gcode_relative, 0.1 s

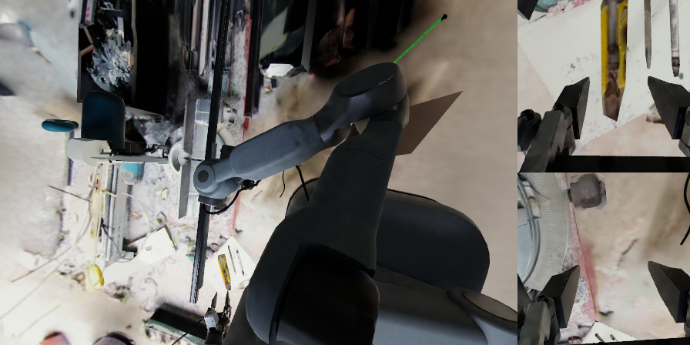R 216 -222 177, 0 17 -99, -100 1 0, 61. L 239 282 93, 21 -45 -87, -91 -42 0, 50. Camera 45 -365 954, 15 12 -98, -97 -18 -17

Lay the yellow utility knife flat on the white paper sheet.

T1 G91 G1 X0.0 Y0.0 Z0.0 A0.0 B0.0 C0.0 S62.3
T2 G91 G1 X-1.8 Y-0.4 Z3.3 A-0.1 B0.1 C0.0 S50.2
